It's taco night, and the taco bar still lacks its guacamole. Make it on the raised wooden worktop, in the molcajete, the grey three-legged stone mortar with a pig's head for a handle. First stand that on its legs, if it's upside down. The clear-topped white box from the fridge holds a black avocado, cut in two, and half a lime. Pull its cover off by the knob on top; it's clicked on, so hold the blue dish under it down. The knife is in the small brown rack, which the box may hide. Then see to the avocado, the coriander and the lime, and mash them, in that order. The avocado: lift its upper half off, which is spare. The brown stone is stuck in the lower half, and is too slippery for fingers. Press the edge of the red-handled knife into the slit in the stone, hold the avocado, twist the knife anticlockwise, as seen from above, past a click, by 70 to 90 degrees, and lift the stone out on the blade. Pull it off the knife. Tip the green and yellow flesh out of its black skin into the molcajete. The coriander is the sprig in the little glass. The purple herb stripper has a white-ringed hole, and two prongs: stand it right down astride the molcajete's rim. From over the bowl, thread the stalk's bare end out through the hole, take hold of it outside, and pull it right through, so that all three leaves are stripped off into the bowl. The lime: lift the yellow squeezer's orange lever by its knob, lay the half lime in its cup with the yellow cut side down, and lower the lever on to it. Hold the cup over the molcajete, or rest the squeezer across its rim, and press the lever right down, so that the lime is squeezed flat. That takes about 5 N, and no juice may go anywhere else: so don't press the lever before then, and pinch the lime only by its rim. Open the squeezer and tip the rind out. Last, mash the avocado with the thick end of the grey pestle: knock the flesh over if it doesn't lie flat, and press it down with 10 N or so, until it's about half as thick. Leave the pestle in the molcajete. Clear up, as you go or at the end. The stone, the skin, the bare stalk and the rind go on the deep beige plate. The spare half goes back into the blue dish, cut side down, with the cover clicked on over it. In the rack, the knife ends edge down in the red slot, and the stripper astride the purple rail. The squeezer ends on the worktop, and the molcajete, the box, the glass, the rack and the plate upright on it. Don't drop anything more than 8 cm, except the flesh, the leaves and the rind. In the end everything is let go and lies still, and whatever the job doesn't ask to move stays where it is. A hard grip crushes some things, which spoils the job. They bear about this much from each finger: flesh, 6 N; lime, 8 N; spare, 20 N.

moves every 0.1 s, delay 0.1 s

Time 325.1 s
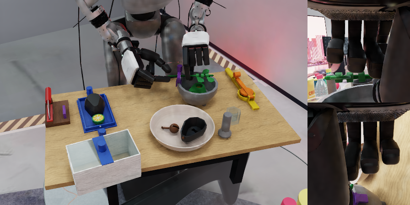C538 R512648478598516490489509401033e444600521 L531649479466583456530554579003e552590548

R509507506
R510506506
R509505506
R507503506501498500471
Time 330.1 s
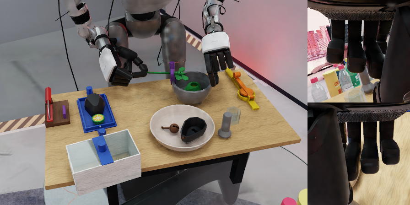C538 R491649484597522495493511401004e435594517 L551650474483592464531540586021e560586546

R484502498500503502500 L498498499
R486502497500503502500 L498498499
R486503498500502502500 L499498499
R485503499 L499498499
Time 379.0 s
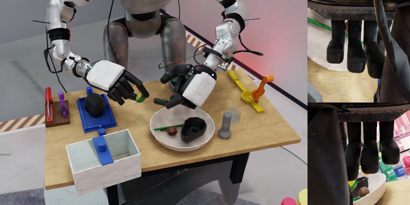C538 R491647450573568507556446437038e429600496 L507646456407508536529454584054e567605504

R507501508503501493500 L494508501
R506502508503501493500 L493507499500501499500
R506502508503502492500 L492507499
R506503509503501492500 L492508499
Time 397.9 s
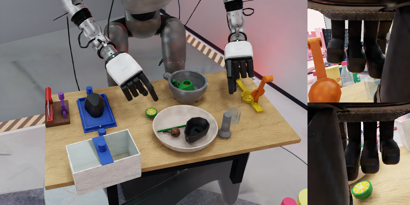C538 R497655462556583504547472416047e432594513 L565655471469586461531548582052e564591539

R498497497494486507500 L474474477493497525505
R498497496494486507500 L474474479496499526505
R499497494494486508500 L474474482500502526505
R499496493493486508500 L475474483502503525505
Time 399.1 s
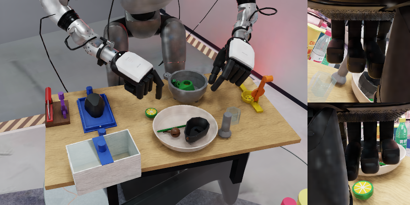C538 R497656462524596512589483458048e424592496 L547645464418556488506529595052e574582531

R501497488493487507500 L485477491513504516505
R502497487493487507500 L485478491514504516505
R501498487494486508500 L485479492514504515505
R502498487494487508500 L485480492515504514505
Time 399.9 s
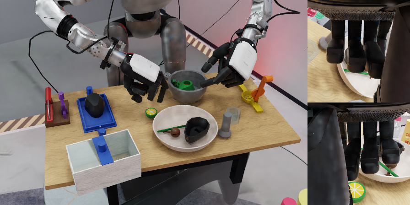C538 R498657459501600505600499494048e425593480 L539637465407529521518486597052e581572517

R501500489497493505500 L492489495511502507505
R501499488497493505500 L491489493510502507505
R501501490497492505500 L492490494511501507505
R501501489497491506500 L492491495513502507505
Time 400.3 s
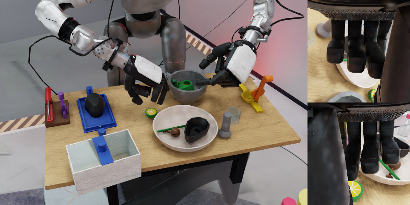C538 R498659458494600502600506504048e427594475 L538636466406519529524473593052e581573514

R501500489497492505500 L493490494511502506505
R499499492498496503500 L495492495506500504505
R499498493 L497494495501498503505
R501495490 L497493491497498502505
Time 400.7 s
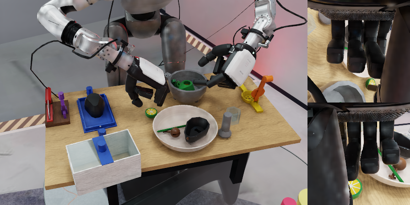C538 R498660458489599500599511512048e429595472 L537635467406511534527462588052e581575512

R502495489498502499500 L497492489496498502505
R502495489498502499500 L497492489496499501505
R502494488498502498500 L497492488495499501505
R503494490498502498500 L497493490496499501505
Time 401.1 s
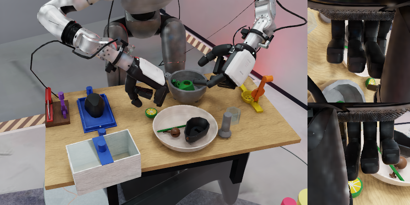C538 R498660457488599500599512512048e429595472 L536635466406511533527462589053e581575512

R503495492 L497495494497499501505
R502498496 L498496496498500501505
R501499499 L499498498499500500505
L500499499500500500505
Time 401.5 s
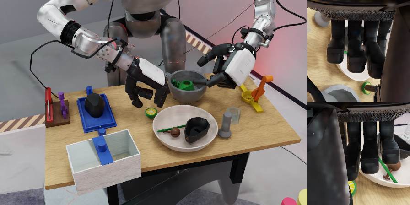C538 R498659455490599499599510510048e429595472 L536633464406511532527465590053e581575512

L500500501500500500505
L500500501500500500505
L500500500500500500505
L500500500500500500505
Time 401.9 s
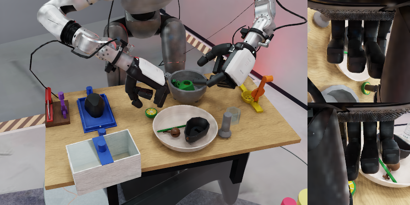C538 R498659455490599499599510510048e429595472 L536633464406511532527465590053e581575512

L500500500500500500505
L500500500500500500505
L500501500500500500505
R502505499500500497500 L500500500500500500505
R504509498501500495500 L500501500500500500505
R502510498501500496500 L501501500
R498512501
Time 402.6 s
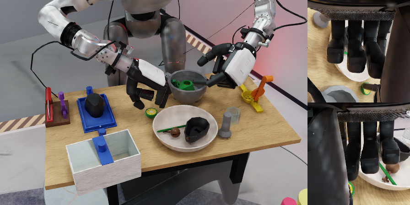C538 R500660454495600499599505509048e429597473 L536633464406511532527466590053e581575512

R498510502
R499511501
R499510501
R499511501
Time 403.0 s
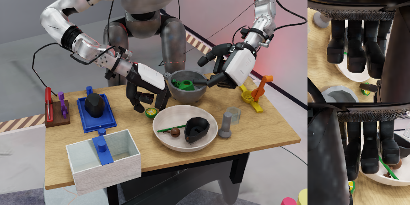C538 R500663454495600499599505510048e430598473 L536633464406511532526466590053e581575512

R498511502
R498508502
R498505502501499500486
R499502501500499500486
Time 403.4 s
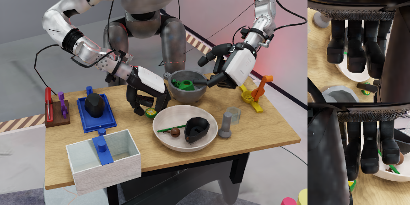C538 R500666454495600499599505510048e431600474 L536633464406511532526466590053e581575512

R499502502500499500494
R499502502
R500501502
hold
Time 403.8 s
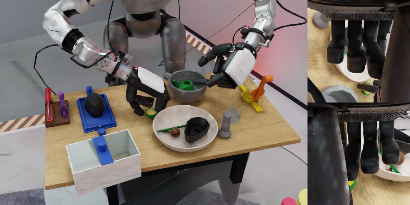C538 R500666454496600499599505510043e431600474 L536633464406511532527466590053e581575512

hold
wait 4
R499500500500500500494
R500500500500500500494
hold
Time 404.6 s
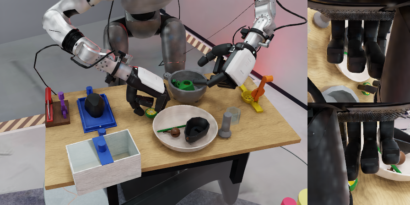C538 R500666455496600499599505511037e430600474 L536633464406511532527466590053e581575512

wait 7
R499496500
R498492501
R497488501
R499486500
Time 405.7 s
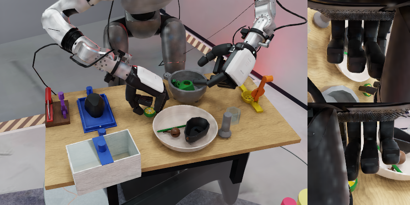C538 R498665455495600500599505511037e430598474 L536633464406511532527466590053e581575512

R500490498
R501494498
R501497498
R501498499
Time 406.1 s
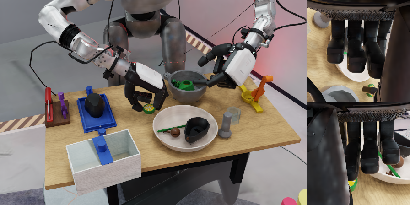C538 R498663455495600499599505511037e429597474 L536633464406511532527466590053e581575512

R501498499
R500498499
hold
hold
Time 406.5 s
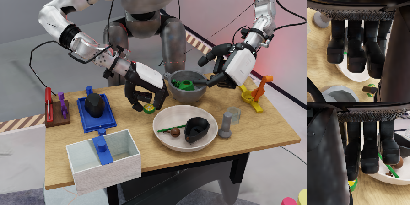C538 R498662455495600499599505511037e429597474 L536633464406511532527466590053e581575512

hold
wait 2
Le498511509
Le495523516
L501499498e491532520
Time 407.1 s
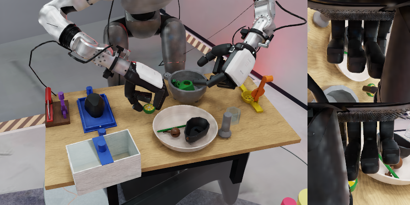C538 R498662455495600499599505511037e429596474 L535633465406509532527466590053e581577514

L503499498e488534517
L503500499e485537515
L503501501e483535512
L504500500
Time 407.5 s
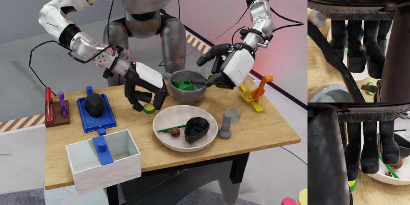C538 R498662455495600499599505511037e429596474 L535633464406510533528466590053e577588519

L503500500
hold
hold
hold
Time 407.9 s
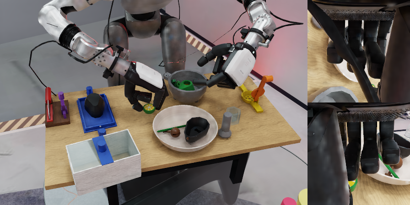C538 R498662455495600499599505511037e429596474 L536633464406511532527466590053e576591520

hold
hold
hold
hold
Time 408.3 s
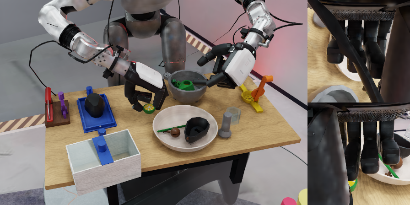C538 R498662455495600499599505511037e429596474 L536633464406510532527465590053e575592520

hold
R498497502504505495500 L495499498496503499500
R496493504507510490500 L491499497493506498500
R495490503509514486500 L487500497491509497500
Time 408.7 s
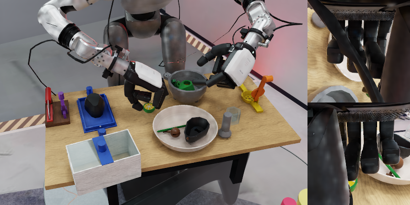C538 R498662457498600502600501508037e428595475 L535633464406512533528467590053e575593520

R496488498507515484500 L486502498491509497500
R497488496507515484500 L484503498491510497500
R496488496507515484500 L483504497491510497500
R497489496507515484500 L481506496491510496500
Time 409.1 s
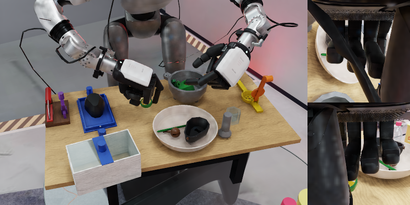C538 R495658458519597513598482488037e425591481 L530633462412520542538477590053e574595517

R496490498508515484500 L479508496492510496500
R496491499508515484500 L474511495494510494500
R495492500509515484500 L469513494496509494500
R495493499509515484500 L467517495502507493500
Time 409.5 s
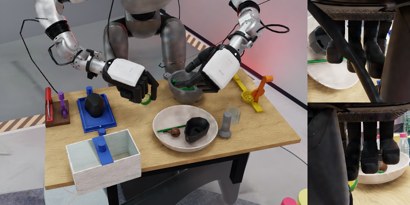C538 R494654457540590516589466468037e424592486 L522636459419530550547482587054e573598511

R495494500509515485500 L467520495507504493500
R496496502509515485500 L472520497511501493500
R497496502509515485500 L477520499513499494500
R497497502510514485500 L482518500514498495500
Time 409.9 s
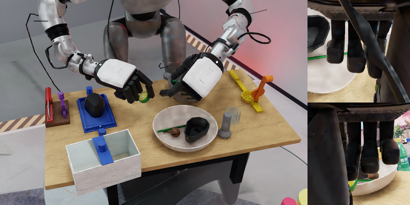C538 R493651455559580513573454450037e425594490 L512641456422530554547472584054e570602502

R497497501510514484500 L485517500514497496500
R498498501510514484500 L488517500514496496500
R498499501510514484500 L489516500514497497500
R499501504507509490500 L493511501509498498500
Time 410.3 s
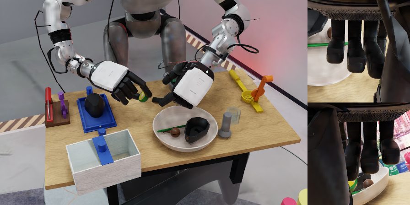C538 R492649453575566507553447434037e427598493 L507645455420524556543458580054e566605496

R499501503507508491500 L495510501508498498500
R500501503506508491500 L495509500507498498500
R500501502507509490500 L494509499508498498500
R501502503507508490500 L494509499508499498500
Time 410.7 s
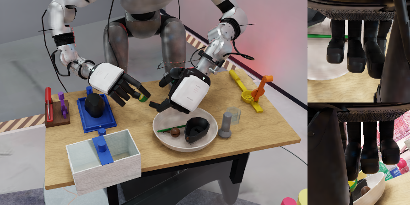C538 R492648452582558502541444428037e429601495 L505647455419520555540451577054e563606492

R501501502506507490500 L494508499508499498500
R501502503506507490500 L494508499507499498500
R501503504506505492500 L496507500506499499500
R501504506505503496500 L498505501503500499500
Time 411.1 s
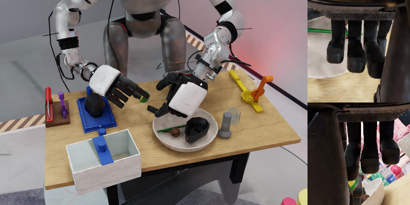C538 R492648450588546495525443422037e432605496 L503649453417516554537443574054e561606489

R501504507504500499500 L498503501
R502503507 L498501500
R502503507
R502504508
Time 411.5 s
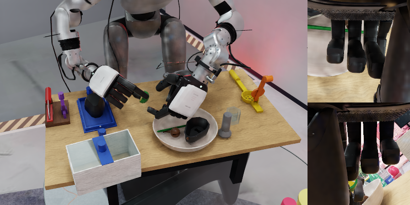C538 R492648450589546495524444421037e433605497 L503650453417516554536442573054e560606488

R502503507
R501503505
R501502503
R501501502
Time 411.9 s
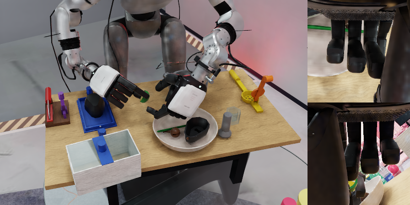C538 R492648451589546496525446420037e433605497 L503650454418516555537442573054e560606488

hold
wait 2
L495498500
L489498500
L491498500
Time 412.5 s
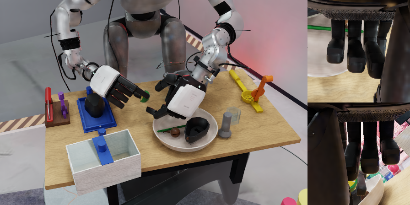C538 R493648451589546496525446420037e433605497 L502650454418516555537442573054e560606488

L492498500
L493499499
L491499499
L491499500
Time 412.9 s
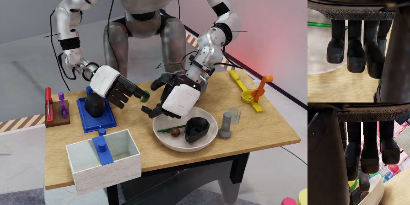C538 R493648451589546496525446420037e433605497 L499649454418515555538442572054e558607486

L492498500
L492498500
L493498500
L496499500500500501478
